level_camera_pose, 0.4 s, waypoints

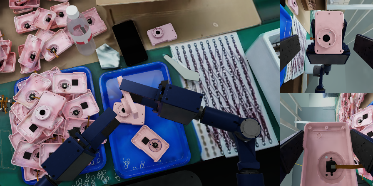R -36 653 204, -95 0 31, 0 100 0, 67. L -72 658 132, 68 1 73, 0 -100 1, 86. Camera 868, -1 96 29, 100 1 0
R491663301405500531500600500067 L482664283568501573500400501086

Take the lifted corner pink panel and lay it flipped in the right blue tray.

R491663301405500531500600500056 L490663289567500574499400501086
